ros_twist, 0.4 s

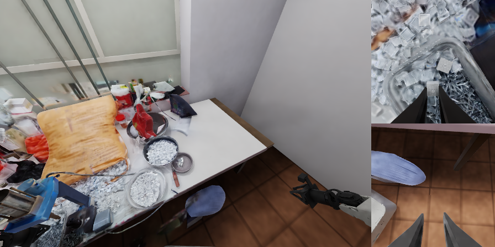R 400 -533 110, 47 27 -84, 50 -86 1, 29. L 220 769 50, 38 -2 -93, -7 -100 0, 17. Base. Camera 159 58 833, 74 2 -67, 2 -100 -1

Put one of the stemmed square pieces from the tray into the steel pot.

right_twist: {linear: {x: 0.000, y: 0.000, z: 0.000}, angular: {x: 0.00, y: 0.00, z: 0.00}}
right_gripper: {position: 0.030}
left_twist: {linear: {x: -0.004, y: -0.019, z: 0.010}, angular: {x: -0.07, y: 0.01, z: -0.06}}
left_gripper: {position: 0.000}
cmd_vel: {linear: {x: 0.000, y: 0.000}, angular: {z: 0.000}}
